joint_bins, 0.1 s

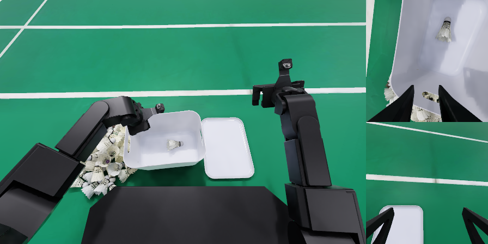R joints -7 11 -1 -100 -1 1 51, 601 -281 369, 83 -11 -54, -2 -98 17, 99. L joints 20 -24 -30 84 16 -44 -70, 527 174 242, 24 -10 -97, -92 -35 -19, 35. Torso joints 307. Base. Camera 219 24 798, 50 0 -86, 0 -100 0

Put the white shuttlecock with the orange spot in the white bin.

128 128 128 128 128 128 128 253 126 121 132 128 132 127 130 91 128 128 128 128
